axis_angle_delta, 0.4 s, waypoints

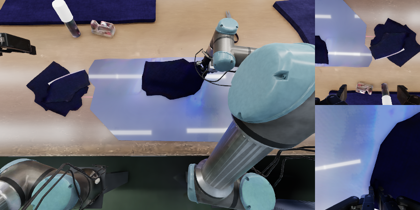R 563 -270 23, -1 0 -100, 17 99 0, 10. L 371 373 422, 50 -1 -87, -2 100 -2, 87. Camera 77 -2 756, 38 0 -93, -1 -100 0

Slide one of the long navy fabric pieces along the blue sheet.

right position: 0.0 0.0 0.0; rotation: -0.14 -0.46 0.88 0.1; gripper: 3.0
